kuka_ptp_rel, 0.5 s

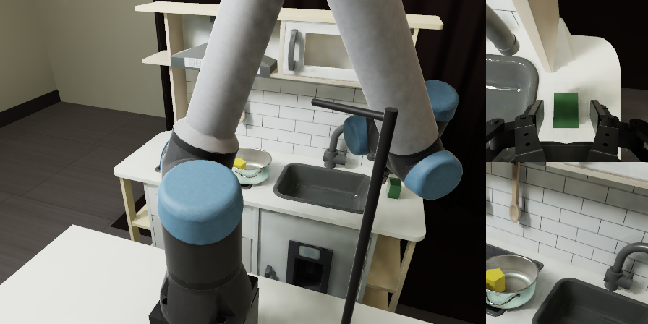R joints -239 -70 131 -164 -64 -61, 460 -289 46, 48 5 -87, 10 -99 0, 48. Camera -379 -203 520, 82 30 -49, 35 -94 1

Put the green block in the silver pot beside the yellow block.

PTP_REL {A1 -0.08, A2 0.53, A3 0.13, A4 -0.66, A5 0.14, A6 -0.17}
GRIP(0.0)
